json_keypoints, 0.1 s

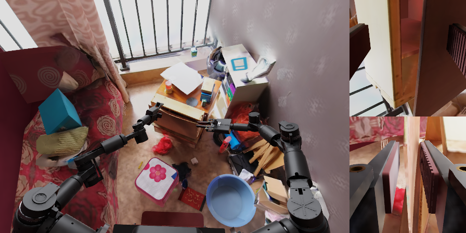R 659 -165 29, 29 86 -42, 95 -31 2, 18. L 776 105 39, 74 -28 -61, -56 25 -79, 65. Camera -23 -14 1194, 54 1 -84, 3 -100 0
{"right": {"points": [624.0, -268.8, 79.3, 640.8, -159.6, 28.9, 676.5, -171.2, 29.6]}, "left": {"points": [686.3, 137.7, 111.5, 751.9, 115.2, 4.7, 799.4, 94.2, 72.4]}}

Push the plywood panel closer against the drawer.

{"right": {"points": [614.9, -295.4, 91.3, 631.5, -186.1, 40.7, 668.6, -198.3, 41.6]}, "left": {"points": [686.4, 137.5, 111.6, 751.7, 115.1, 4.4, 799.8, 93.8, 72.9]}}
